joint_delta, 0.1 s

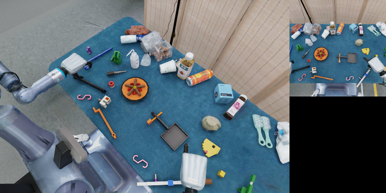R joints 22 -65 1 -89 -104 78 -15, 360 -267 165, 30 37 -88, 65 60 47, 73, tips -11 84 133, -22 144 145, -24 79 88, -41 80 79, -57 83 66. L joints -9 -74 -7 -123 57 89 61, 313 380 120, 27 -5 -96, 95 15 26, 57, tips 3 90 131, 19 136 151, 19 78 80, 37 82 73, 54 83 64. Camera 181 -221 850, 32 34 -89, 73 -68 0

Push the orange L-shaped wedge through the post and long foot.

R542496497491491458475491t500501499i500498500 L468449471486419540591487t500501498i500497500
